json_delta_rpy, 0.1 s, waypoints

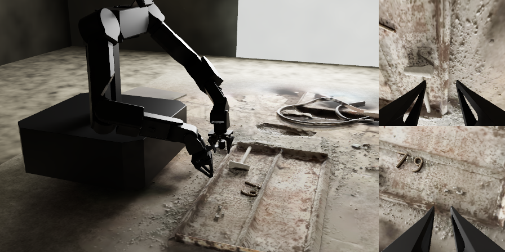R 467 -239 147, 43 12 -89, 27 -96 0, 32. L 414 97 94, 10 -3 -99, -100 0 -10, 60. Camera 911 -1661 879, -33 88 -34, 94 35 0

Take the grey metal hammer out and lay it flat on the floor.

{"right": {"position": {"x": 0.7, "y": -0.1, "z": 0.3}, "rotation": {"roll": -0.3, "pitch": 0.0, "yaw": 0.1}, "grip": 0.33}, "left": {"position": {"x": 39.1, "y": 40.3, "z": -1.6}, "rotation": {"roll": 1.5, "pitch": 2.5, "yaw": 1.0}, "grip": 0.62}}
